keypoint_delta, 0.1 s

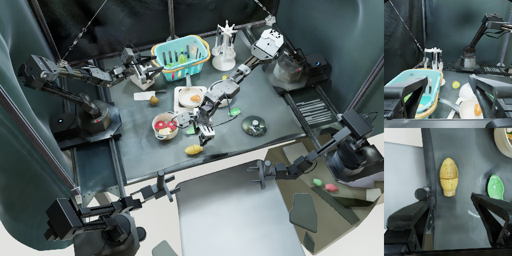R 32 1133 699, -23 95 -19, -28 12 95, 59. L -144 975 983, 89 -2 45, 45 -3 -89, 68. Camera 1212, 0 83 55, 100 0 0

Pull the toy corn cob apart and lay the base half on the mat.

R496526491499502505501500497 L500500500500499500500500500
